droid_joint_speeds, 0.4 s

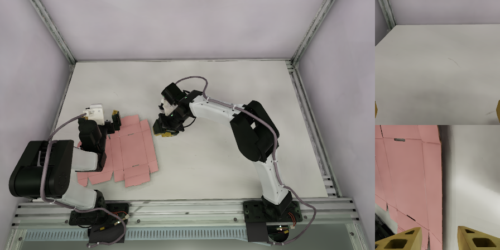R joints 44 125 94 -38 -33 35, 290 100 64, -17 61 -78, 18 -75 -63, 27. L joints 1 89 14 60 -8 2, 368 337 98, 95 16 -26, 14 -99 -8, 93. Camera -112 -5 852, 49 -1 -87, -2 -100 0

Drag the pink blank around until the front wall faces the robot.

[0.09, 0.07, -0.11, 0.30, 0.04, 0.13, 0.72, 0.00, 0.00, 0.00, 0.00, 0.00, 0.00, 0.00]
